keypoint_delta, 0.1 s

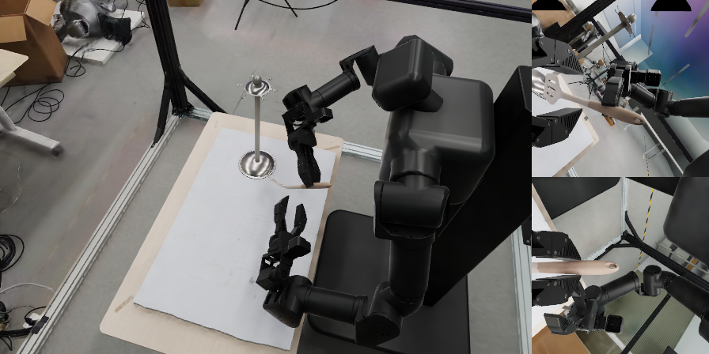R 149 987 707, 19 34 -92, -74 -57 -36, 22. L 86 1004 640, 18 1 98, 79 59 -15, 51. Camera 1202, 0 80 59, 100 0 0

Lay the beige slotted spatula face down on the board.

R501495507480476487512501504 L494501516510498494523498498
